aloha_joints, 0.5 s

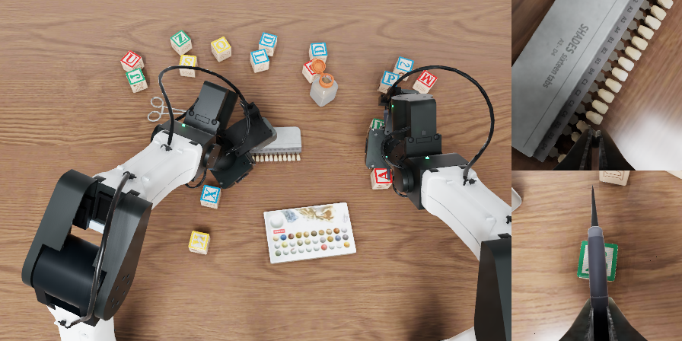R joints 8 97 49 -7 5 8, 401 -220 65, 60 -3 -80, -5 -100 0, 8. L joints -25 113 67 -21 15 30, 376 38 27, 24 -39 -89, -84 -55 1, 7. Camera 21 36 910, 35 -2 -93, -1 -100 2
[-0.430, 1.977, 1.178, -0.374, 0.266, 0.519, 0.06, 0.136, 1.691, 0.862, -0.120, 0.089, 0.142, 0.08]

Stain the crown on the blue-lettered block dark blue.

[-0.442, 1.789, 1.288, -0.836, 0.127, 0.574, 0.00, 0.136, 1.691, 0.862, -0.120, 0.088, 0.142, 0.00]
